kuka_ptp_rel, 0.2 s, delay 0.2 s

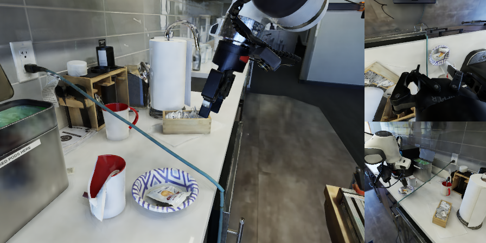R joints 2 -21 -13 -149 15 141 -17, 460 -52 188, 24 20 -95, 6 97 22, 88. Camera 348 464 397, 30 -87 -40, -94 -34 3

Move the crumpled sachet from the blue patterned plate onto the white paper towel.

PTP_REL {A1 -0.17, A2 5.05, A3 5.76, A4 3.24, A5 -3.13, A6 0.05, A7 11.83}
GRIP(82.8)
